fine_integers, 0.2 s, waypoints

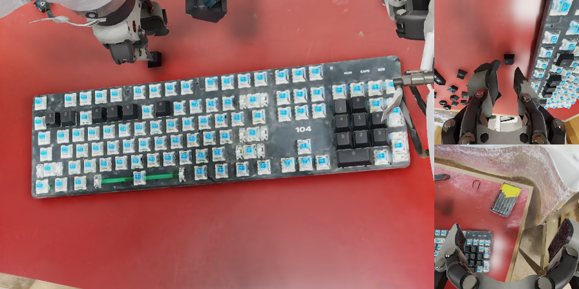R 463 -242 194, 81 12 -57, 16 -99 2, 121. L 456 101 42, 1 1 -100, -99 -13 -1, 17. Camera 112 -205 848, 26 24 -94, 10 -97 -22
46307,-24186,19386,-27312,-2346,-14235,12060,45570,10071,4237,-23499,20627,-46,1726

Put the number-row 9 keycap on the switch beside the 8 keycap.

46307,-24186,19386,-27312,-2346,-14235,12060,45463,10021,4028,-23498,20661,-54,1663
